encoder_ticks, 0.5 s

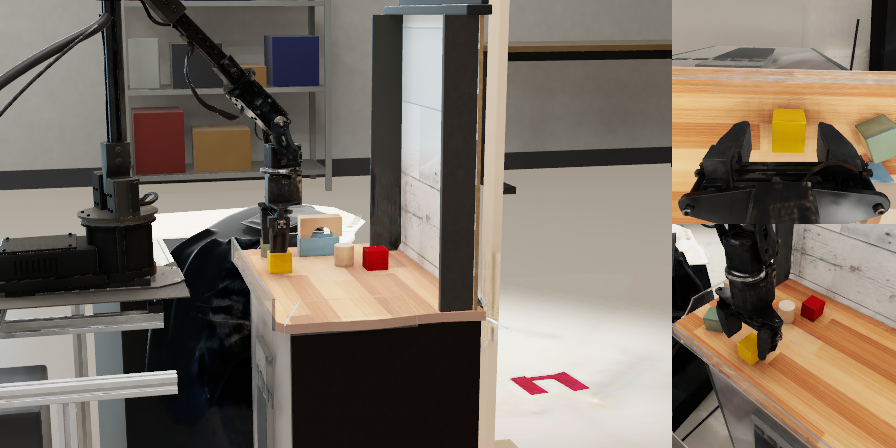R joints 14 1 47 3 44 11, 213 47 47, -1 0 -100, 0 100 0, 55. Camera -47 -1340 357, 24 95 -20, 97 -24 -1
2208,2058,2584,2077,2547,2175,55

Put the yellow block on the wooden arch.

2211,2107,2582,2081,2498,2212,56
